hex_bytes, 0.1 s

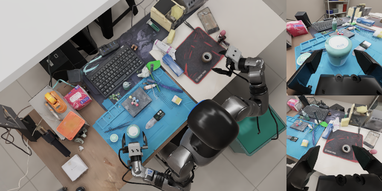R 333 1024 376, -72 61 33, 44 4 90, 82. L -39 1144 60, -10 32 94, 99 0 11, 81. Camera 1201, 0 98 21, 100 0 0

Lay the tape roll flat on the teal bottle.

7E982E83281B7F47EC0008147FE7BC800800800000
